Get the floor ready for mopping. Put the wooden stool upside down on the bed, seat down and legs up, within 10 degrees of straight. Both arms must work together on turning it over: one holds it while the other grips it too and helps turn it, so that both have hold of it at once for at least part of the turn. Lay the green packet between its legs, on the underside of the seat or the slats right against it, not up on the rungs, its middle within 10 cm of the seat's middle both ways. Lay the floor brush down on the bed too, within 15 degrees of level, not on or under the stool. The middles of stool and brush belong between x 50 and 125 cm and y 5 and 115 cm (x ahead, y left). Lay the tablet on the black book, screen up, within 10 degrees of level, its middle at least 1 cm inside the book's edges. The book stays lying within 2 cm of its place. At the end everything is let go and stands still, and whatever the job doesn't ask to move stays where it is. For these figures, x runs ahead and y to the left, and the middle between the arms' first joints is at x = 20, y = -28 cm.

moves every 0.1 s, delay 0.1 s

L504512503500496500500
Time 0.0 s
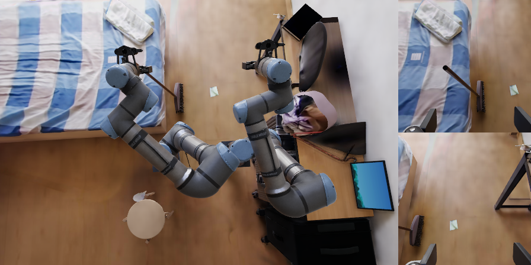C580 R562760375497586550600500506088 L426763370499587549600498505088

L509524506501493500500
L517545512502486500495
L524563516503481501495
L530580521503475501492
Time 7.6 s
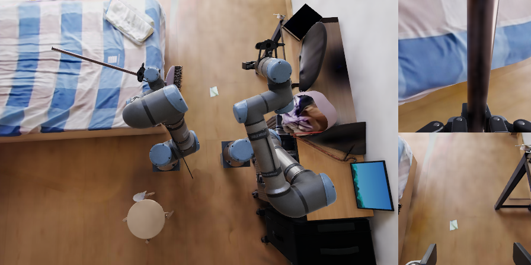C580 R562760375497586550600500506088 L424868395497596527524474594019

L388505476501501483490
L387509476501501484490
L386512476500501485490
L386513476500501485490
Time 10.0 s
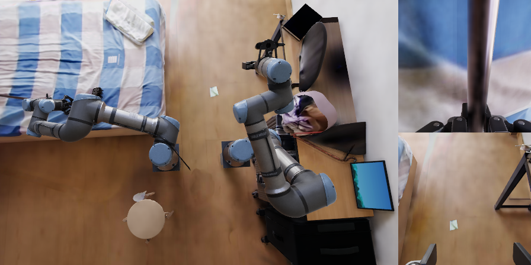C580 R562760375497586550600500506088 L287909369551583524511466593019

L497506500
L499502500
hold
hold
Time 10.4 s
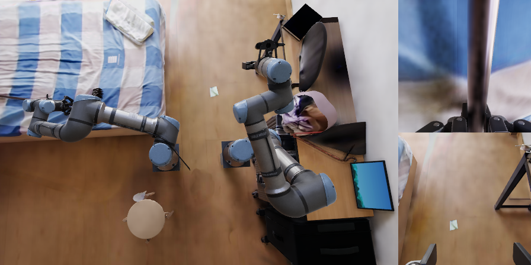C580 R562760375497586550600500506088 L285911369551582524511466593019

hold
L500501500
L500502500
L500503500
L500503500
L500504500
L499504500
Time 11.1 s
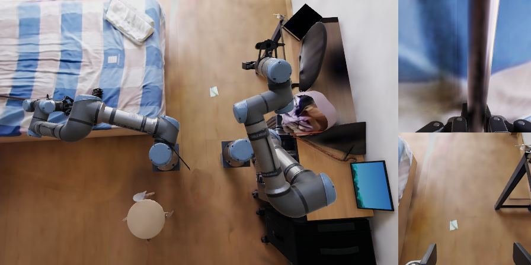C580 R562760375497586550600500506088 L286912369551582524511466593019

L499504500
L499504500
L499504500
L500500500
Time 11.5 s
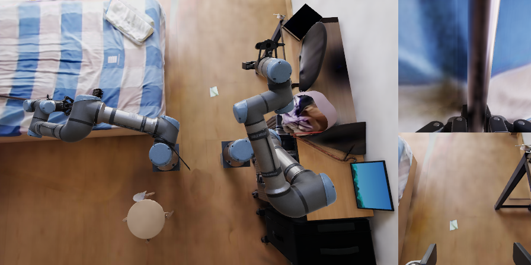C580 R562760375497586550600500506088 L285913369551582524511466593019

hold
L501499500
L501498500
L501497500
L501496500
L500495500
L499495500
L498495500
L498495500500500500530
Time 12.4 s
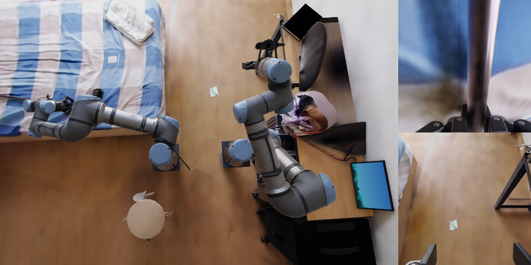C580 R562760375497586550600500506088 L286912369551582524510466593019

L498495501500500501530
L498496500500500501530
L499497500500500501530
L499497500500500500525
